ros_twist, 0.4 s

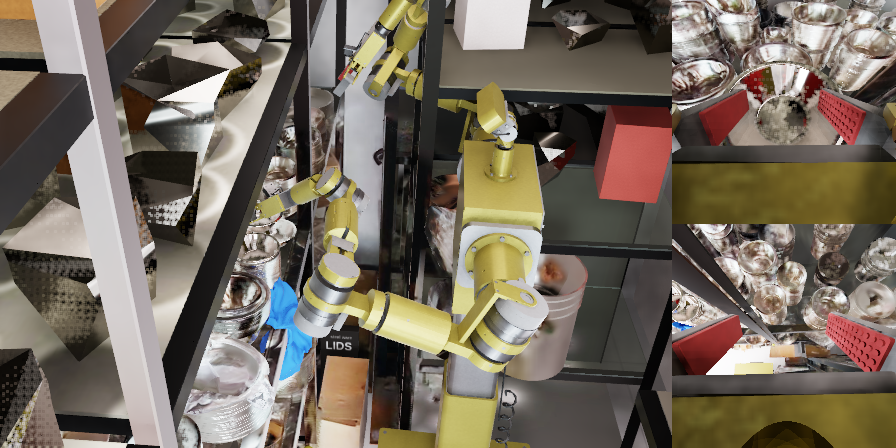R 418 -420 398, 56 1 -83, 0 -100 -1, 83. L 572 -42 219, 59 -51 -62, -65 -76 0, 74. Camera 164 1489 1263, 11 -82 -56, -99 -14 0

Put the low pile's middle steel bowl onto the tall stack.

right_twist: {linear: {x: 0.000, y: 0.000, z: 0.000}, angular: {x: 0.00, y: 0.00, z: 0.00}}
right_gripper: {position: 0.083}
left_twist: {linear: {x: -0.001, y: 0.007, z: 0.003}, angular: {x: -0.01, y: 0.00, z: 0.02}}
left_gripper: {position: 0.083}
